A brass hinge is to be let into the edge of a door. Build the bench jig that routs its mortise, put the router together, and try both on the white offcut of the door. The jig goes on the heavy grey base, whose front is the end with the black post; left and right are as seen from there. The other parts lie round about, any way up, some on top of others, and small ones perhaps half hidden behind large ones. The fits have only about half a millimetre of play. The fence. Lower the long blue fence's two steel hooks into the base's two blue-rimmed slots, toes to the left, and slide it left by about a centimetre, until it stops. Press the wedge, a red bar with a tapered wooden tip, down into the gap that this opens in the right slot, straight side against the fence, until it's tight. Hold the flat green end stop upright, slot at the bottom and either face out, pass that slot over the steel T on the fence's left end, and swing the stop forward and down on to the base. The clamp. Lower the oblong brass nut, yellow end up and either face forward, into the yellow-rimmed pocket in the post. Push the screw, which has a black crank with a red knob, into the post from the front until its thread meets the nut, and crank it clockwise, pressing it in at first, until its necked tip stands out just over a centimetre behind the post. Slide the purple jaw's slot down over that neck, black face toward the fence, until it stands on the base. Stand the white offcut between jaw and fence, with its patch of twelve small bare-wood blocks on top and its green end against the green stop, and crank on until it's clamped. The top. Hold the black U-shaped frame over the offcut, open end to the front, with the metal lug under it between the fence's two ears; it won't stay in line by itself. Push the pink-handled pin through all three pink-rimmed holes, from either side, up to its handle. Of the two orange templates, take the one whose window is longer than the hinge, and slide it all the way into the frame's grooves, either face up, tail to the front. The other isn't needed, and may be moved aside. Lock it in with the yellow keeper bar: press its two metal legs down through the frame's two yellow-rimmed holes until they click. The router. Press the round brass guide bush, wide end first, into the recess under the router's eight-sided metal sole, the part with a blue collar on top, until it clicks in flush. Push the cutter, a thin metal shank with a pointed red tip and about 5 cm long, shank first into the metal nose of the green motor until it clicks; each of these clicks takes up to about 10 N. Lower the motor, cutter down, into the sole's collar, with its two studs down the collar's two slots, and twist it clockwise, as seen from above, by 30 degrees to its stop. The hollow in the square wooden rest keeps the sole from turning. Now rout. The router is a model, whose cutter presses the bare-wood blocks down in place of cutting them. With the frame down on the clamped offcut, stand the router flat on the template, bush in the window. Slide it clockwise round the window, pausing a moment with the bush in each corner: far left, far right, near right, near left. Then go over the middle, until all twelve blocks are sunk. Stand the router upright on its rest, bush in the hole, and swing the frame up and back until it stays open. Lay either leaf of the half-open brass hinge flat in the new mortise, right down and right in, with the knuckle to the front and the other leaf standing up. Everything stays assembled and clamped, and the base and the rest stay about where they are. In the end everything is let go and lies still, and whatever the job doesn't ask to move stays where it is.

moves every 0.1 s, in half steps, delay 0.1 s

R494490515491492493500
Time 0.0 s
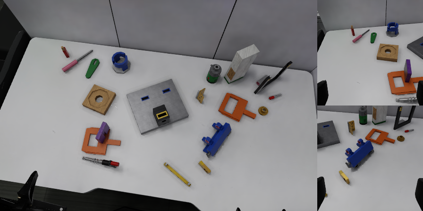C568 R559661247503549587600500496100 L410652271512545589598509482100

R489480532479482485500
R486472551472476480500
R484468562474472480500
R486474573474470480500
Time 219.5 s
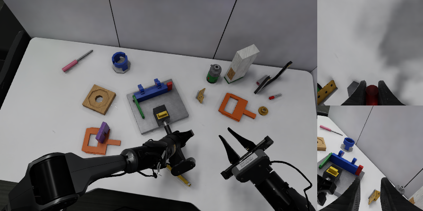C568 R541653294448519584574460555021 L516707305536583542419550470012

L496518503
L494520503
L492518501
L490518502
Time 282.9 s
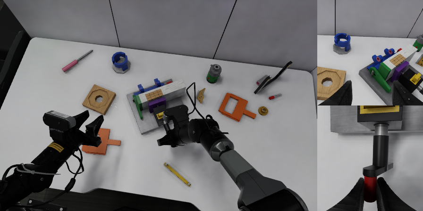C568 R508703303467593515590526536013 L451668311541542581591481464044

hold
R504498501
R509498505
R509498505
R509500507
R511502506
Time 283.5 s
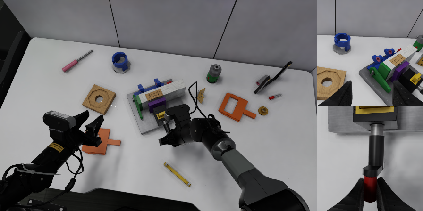C568 R509703304467593515590526536013 L451668311541542581591481464044

R511504506
R512506508
R510508509
R510508511
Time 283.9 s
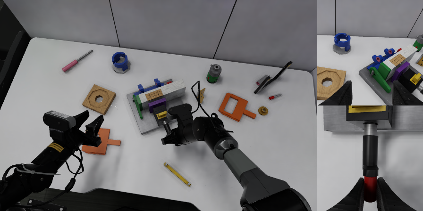C568 R511703304468593515589525537013 L451668311541542581591481464044

R512512510
R514514512
R514518512
R514520512
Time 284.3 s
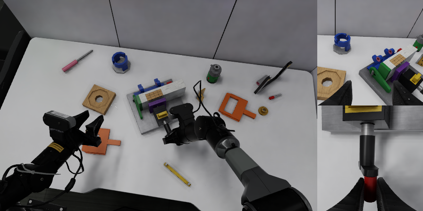C568 R512703305467593514589526537013 L451668311541542581591481464044

R512522510
R510524509
R508526509
R506528509
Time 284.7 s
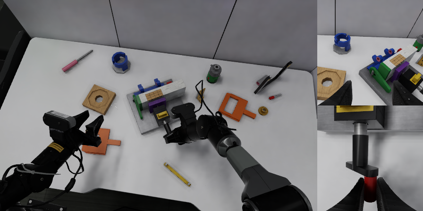C568 R513705306467593514589526537013 L451668311541542581591481464044

R503528506
R501528504
R496528503
R494528501
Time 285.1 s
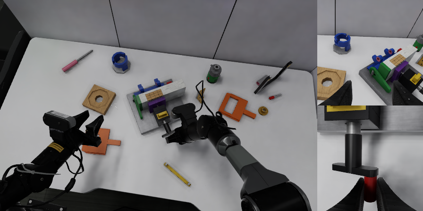C568 R514707307467593515589526537013 L451668311541542581591481464044

R492528499
R489528498
R491524497
R493520497
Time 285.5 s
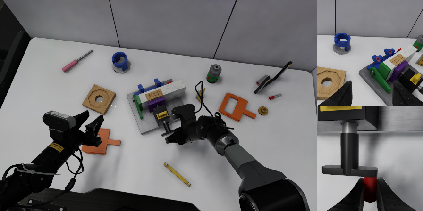C568 R514709307467593515589526537013 L451668311541542581591481464044

R493516497
R493514497
R493514497
R493514497
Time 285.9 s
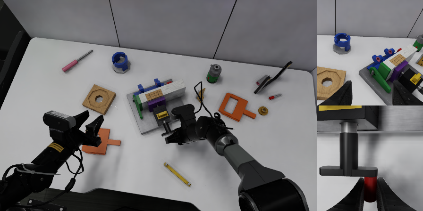C568 R513710307467593515590526536013 L451668311541542581591481464044

R495512497
R496510499
R498506498
R500504498
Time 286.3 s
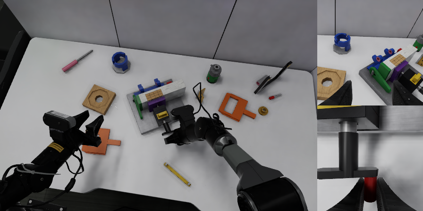C568 R513711307467593515590526536013 L451668311541542581591481464044

hold
hold
hold
R498504498
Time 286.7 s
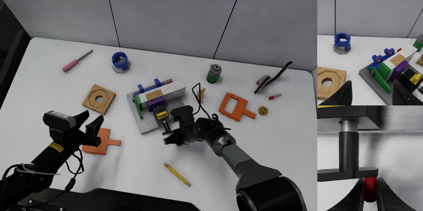C568 R513711307467593516590526536013 L451668311541542581591481464044

R493508497
R493506497
R491508495
R487510494
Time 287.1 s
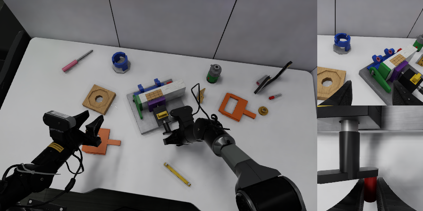C568 R512712306467593516590525536013 L451668311541542581591481464044

R485508494
R481508493
R479506493
R481502495
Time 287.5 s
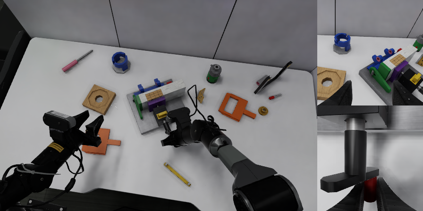C568 R510713306467593515589525537013 L451668311541542581591481464044

R483498495
R485496496
R485494496
R485492496
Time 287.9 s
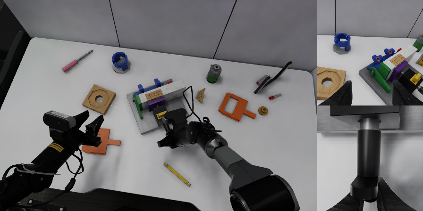C568 R507713305467593516590526536013 L451668311541542581591481464044

R485488496
R483486495
R481482495
R481478495
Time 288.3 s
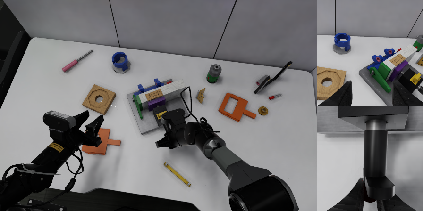C568 R506713305468593516590525536013 L451668311541542581591481464044

R483476497
R485474496
R488472498
R490470500
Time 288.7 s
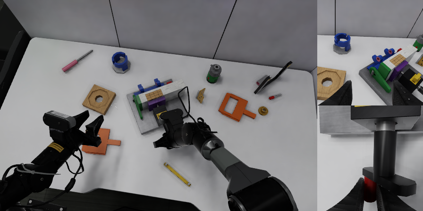C568 R504712304468593515590525535013 L451668311541542581591481464044

R492474501
R494478503
R497480505
R497482505
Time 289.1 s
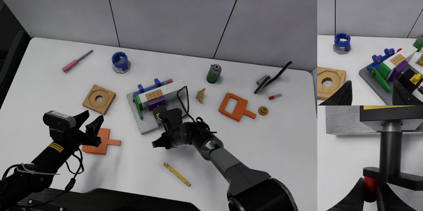C568 R503710303467593515590526535013 L451668311541542581591481464044

R496482503
R499482504
R499486504
R499492504
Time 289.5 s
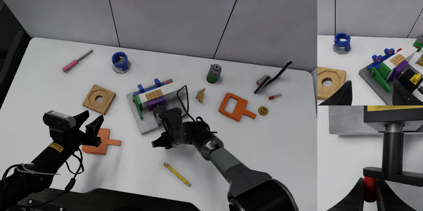C568 R503709303467593514590526536013 L451668311541542581591481464044

R499494504
R499496504
R499496504
R501498504
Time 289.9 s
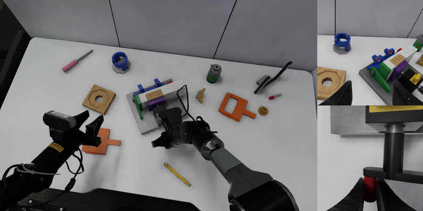C568 R503708303467593514590526536013 L451668311541542581591481464044

R501498504
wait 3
R500496502504500501490
R502492502
R503488504
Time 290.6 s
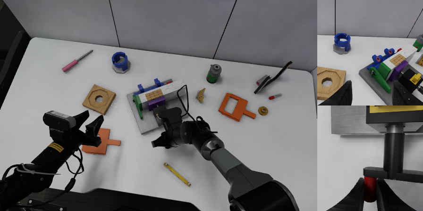C568 R503708303467593515590526536012 L451668311541542581591481464044

R505488503
R505488505
R507486505
R505488503
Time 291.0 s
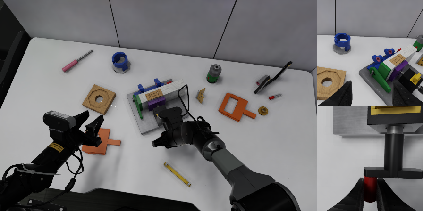C568 R503707303467593515590526536013 L451668311541542581591481464044

R505488503
R503490504
R503490504
R503490504
R503490504
R503492504
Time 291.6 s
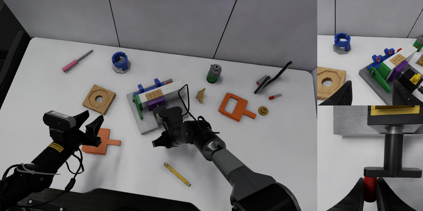C568 R504706303467593515589526537013 L451668311541542581591481464044

R503492504
R503494504
R503494504
R500496502
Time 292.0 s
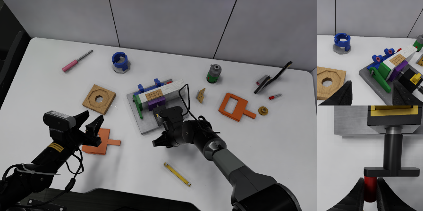C568 R504706304467593515589526537013 L451668311541542581591481464044

hold
hold
hold
hold
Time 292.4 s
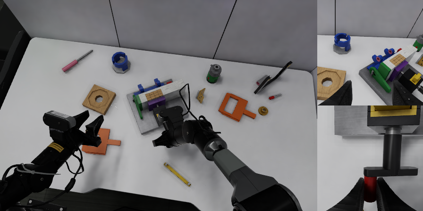C568 R504705304467593515589526537013 L451668311541542581591481464044

hold
R503496504502502500490
R505494505
R507490507504502499490
R510490509
R512488510
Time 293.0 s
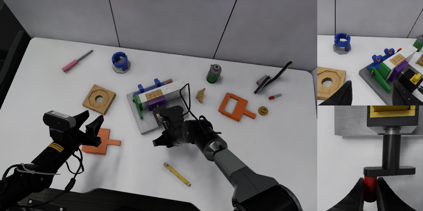C568 R504705304467593516590525536013 L451668311541542581591481464044

R500500500500500500490
R500500500
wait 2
R505496503
R509494505
R513492506
R500500500
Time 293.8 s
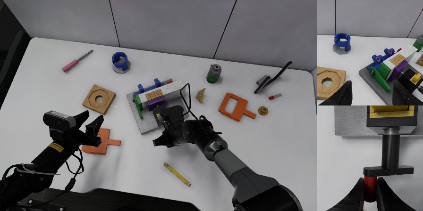C568 R504705304467593516590525537012 L451668311541542581591481464044

R500500500
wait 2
R498504498
R497508496498500500490
R497506496
R497506496
R497506496
R497506496
R500504498
hold
R500502498498500500515
R500502498498500500515
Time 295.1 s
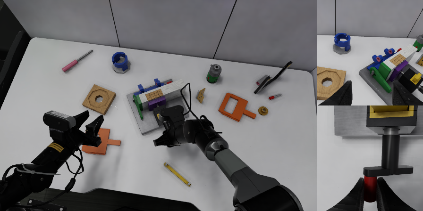C568 R505704304467593516589525537014 L451668311541542581591481464044

R500504498498500500511
R500514490
R500516490
R500516490
R501514492
R501514492
R506498489
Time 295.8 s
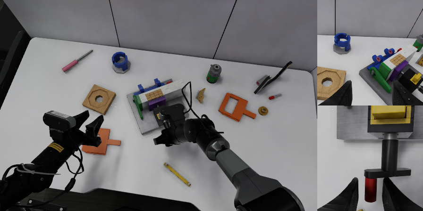C568 R505703305467593517589525537025 L451668311541542581591481464044

R512478488
R518464489496504501500
R523452492494510501500
R528462508489522506520
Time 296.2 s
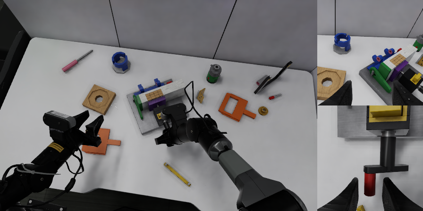C568 R506700304466593517590526536025 L451668311541542581591481464044

R530476521486534511520
R532484531484540515510
R528488532483544517500
R528492532479544518500
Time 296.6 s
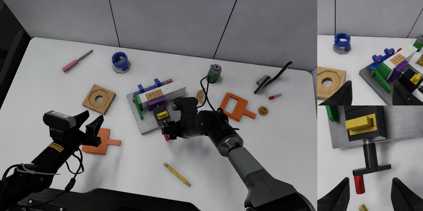C568 R511696309464591518593533518045 L451668311541542581591481464044

R528496532479544518500
R530496532479542518500
R530494532479542520500
R529494530481540519500
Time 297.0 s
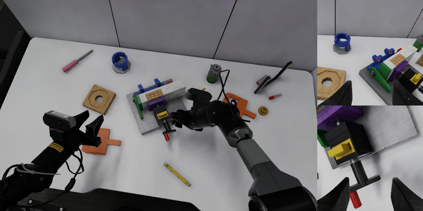C568 R516695316460590520590542492045 L451668311541542581591481464044

R526494524483536517500
R519496519484528515500
R510498509488518510500
R507498505489514508500
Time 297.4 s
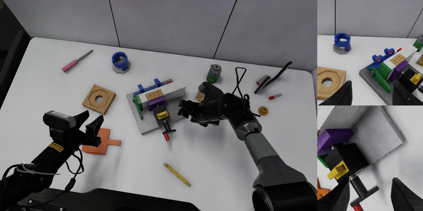C568 R521694321457587522583548472045 L451668311541542581591481464044

R507498503489512508500
R509498505489512508500
R511498504491512508500
R509498505491514508500
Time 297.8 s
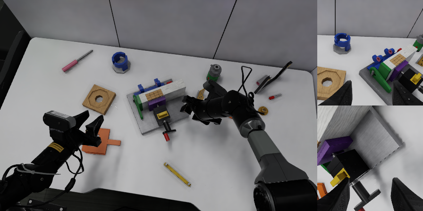C568 R523693323455586523579550464045 L451668311541542581591481464044

R509498505491514510500
R504498501491510508500
R502500498493504505500
R497500494494502503500
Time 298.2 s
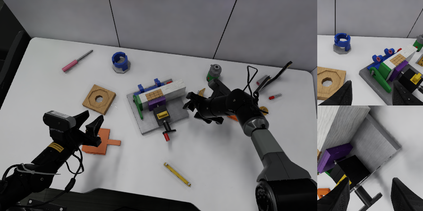C568 R525693325454585525574552458045 L451668311541542581591481464044

R497500492
R497500492
R496500490494500503500
R497502492
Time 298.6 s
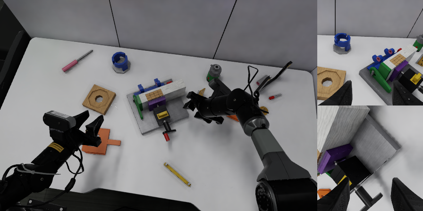C568 R525693325454585524574552457045 L451668311541542581591481464044

R497500496
hold
hold
R514498514495512507500
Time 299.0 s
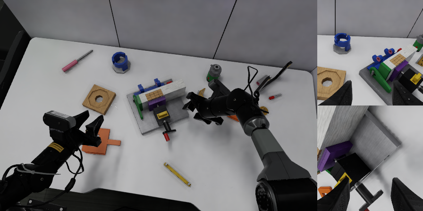C568 R524693324453585523573552456045 L451668311541542581591481464044

R531494527490526514500
R542490535487536518500
R547488539487540520500
R547486539486540523500
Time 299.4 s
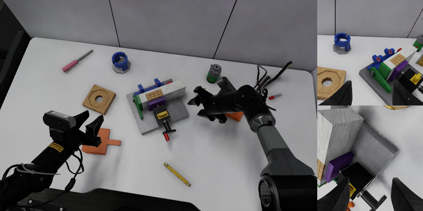C568 R529692328451583525562554444045 L451668311541542581591481464044

R549486536486540523500
R551486536486540525500
R552486534486540525500
R554484533488540526500
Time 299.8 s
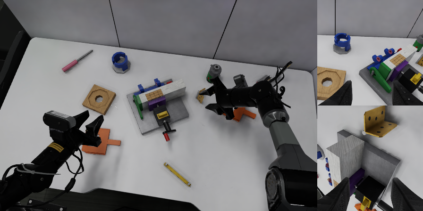C568 R538690334447579531540556427045 L451668311541542581591481464044

R554484533488540526500
R558482533488538526500
R560482530486538527500
R562482528487536529500
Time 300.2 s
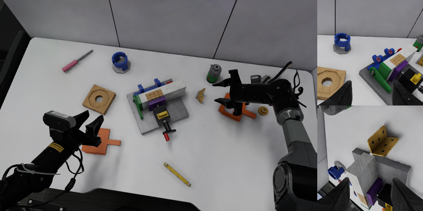C568 R548688340444573539514554417045 L451668311541542581591481464044

R564480528489538530500
R565480526489536530500
R567480525489536530500
R571478523491536532500
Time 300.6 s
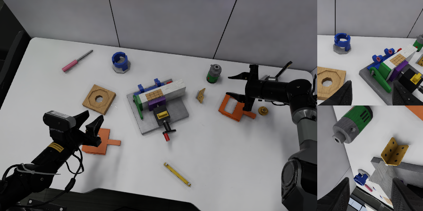C568 R559685345442567547487548414045 L451668311541542581591481464044

R572478520491536532500
R576476518491536532500
R578476515492534534500
R579474513492534534500
